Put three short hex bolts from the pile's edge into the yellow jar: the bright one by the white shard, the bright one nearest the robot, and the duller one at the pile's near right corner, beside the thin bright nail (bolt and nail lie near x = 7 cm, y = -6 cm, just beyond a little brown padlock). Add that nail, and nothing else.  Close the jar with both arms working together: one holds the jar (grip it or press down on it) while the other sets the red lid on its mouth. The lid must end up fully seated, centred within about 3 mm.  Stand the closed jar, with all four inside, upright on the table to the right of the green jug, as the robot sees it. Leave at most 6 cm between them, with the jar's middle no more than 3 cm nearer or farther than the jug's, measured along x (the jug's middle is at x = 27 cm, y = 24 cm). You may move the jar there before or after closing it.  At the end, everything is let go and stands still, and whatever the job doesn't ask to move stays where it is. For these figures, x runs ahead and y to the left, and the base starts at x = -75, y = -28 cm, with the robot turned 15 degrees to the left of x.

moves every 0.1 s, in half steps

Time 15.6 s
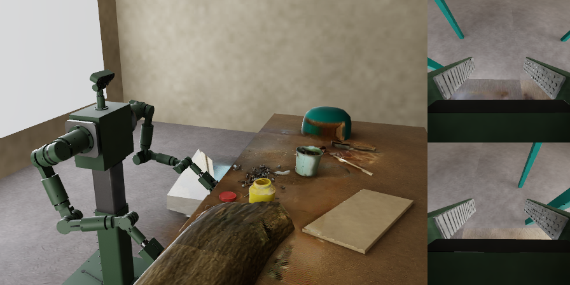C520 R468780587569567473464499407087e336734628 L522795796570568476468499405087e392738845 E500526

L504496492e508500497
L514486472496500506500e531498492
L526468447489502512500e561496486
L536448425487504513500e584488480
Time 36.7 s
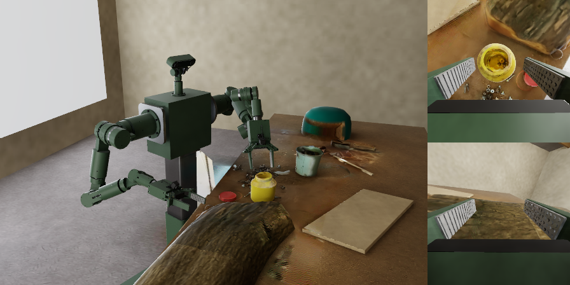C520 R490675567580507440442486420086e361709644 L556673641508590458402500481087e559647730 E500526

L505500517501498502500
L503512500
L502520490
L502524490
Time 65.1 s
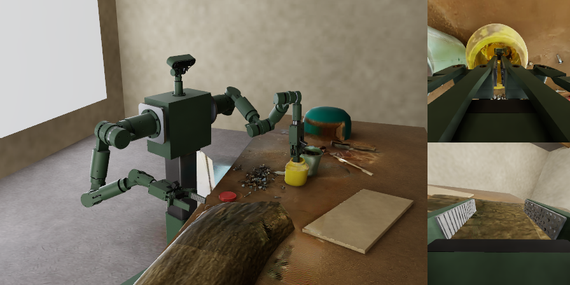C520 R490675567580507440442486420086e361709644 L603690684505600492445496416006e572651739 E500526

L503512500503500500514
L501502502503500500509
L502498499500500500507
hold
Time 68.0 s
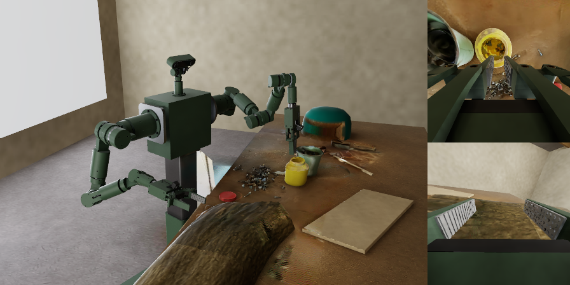C520 R490675567580507440442486420086e361709644 L597669685507599491445496416020e570638736 E500526

L460524485502522499500e495526497
L418546476505544496500e488546495
L381566476507560496500e482562495
L353580490510570499500e475568495
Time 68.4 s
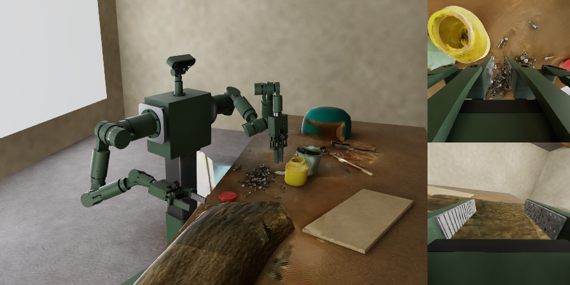C520 R490675567580507440442486420086e361709644 L575681680506600493418500443020e566649735 E500526

L338586509513576502500e470570497
L345580527512572505500e470562499
L376560534511558506500e474548501
L425536526507536505500e483528502
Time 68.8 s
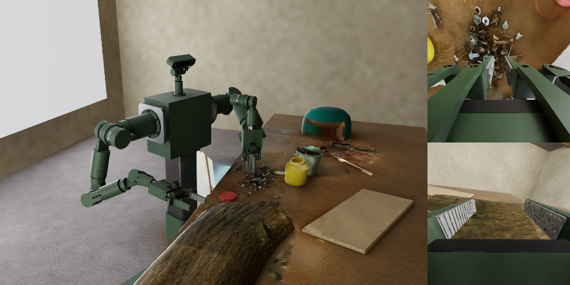C520 R490675567580507440442485420086e361709644 L546695685500600499401500488020e561661735 E500526

L472512511501512502500e493510501
L496502501
hold
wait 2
L501506492500498500500
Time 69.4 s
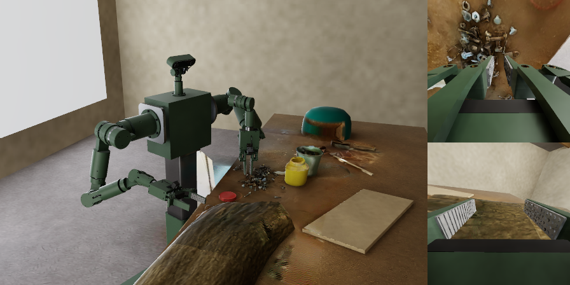C520 R490675567580507440442485420086e361709644 L544697685500600500400500491020e560662735 E500526

L503512482500496500500
L503512482500496500500
L503512482500496500500
L503512479500496500500e507488499
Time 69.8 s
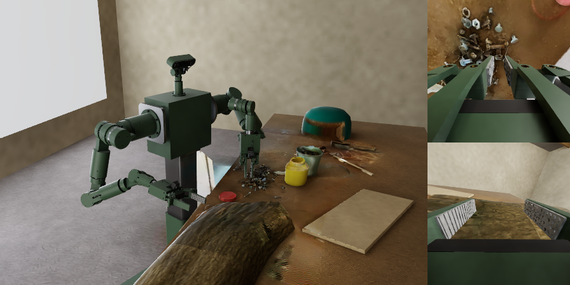C520 R490675567580507440442485420086e361709644 L544700681500600500401500487020e560662735 E500526

L501512480502496499500e507486499
L503512492
L502510499
L500508500
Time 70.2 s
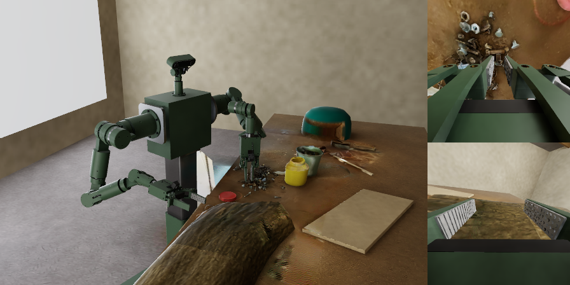C520 R490675567580507440442486420086e361709644 L544702679500600500401500486020e561661735 E500526

L500508500
L500506500
L500504500
L500504500
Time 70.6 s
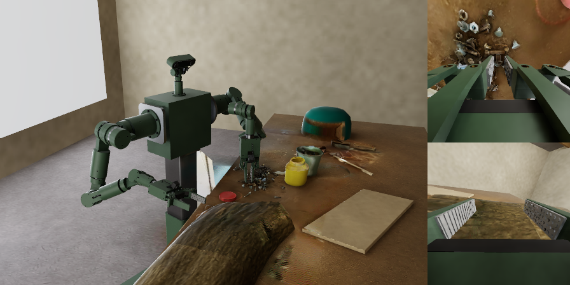C520 R490675567580507440442486420086e361709644 L544704679500600500401500486020e561662735 E500526

L500504500
L500504500
L500504500
L500502500
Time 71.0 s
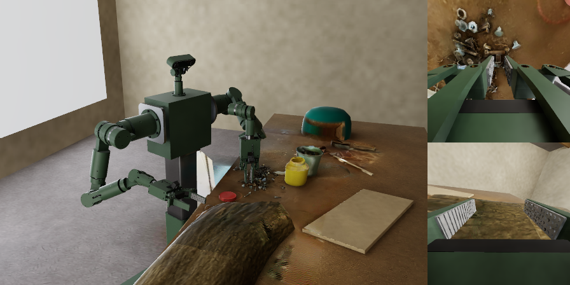C520 R490675567580507440442486420086e361709644 L544705679500600500401500486020e561662735 E500526

L501502502
L500502500
L500502500
L500502500500500500480
